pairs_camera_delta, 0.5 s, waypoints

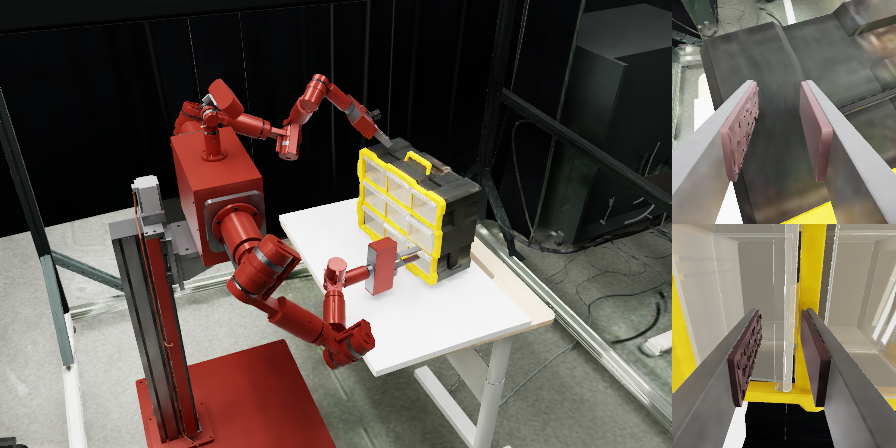R 241 89 1935, 83 -27 48, 4 -84 -54, 23. L 159 -262 2028, 68 51 53, 23 54 -81, 24. Camera 1263, 0 -83 -56

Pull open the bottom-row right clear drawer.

R: position x=+3 y=-2 z=+1 rotation rx=+0.7 ry=+0.0 rz=+0.0 grip=-23 | L: position x=-3 y=+5 z=+3 rotation rx=-0.2 ry=+0.0 rz=+0.0 grip=-1
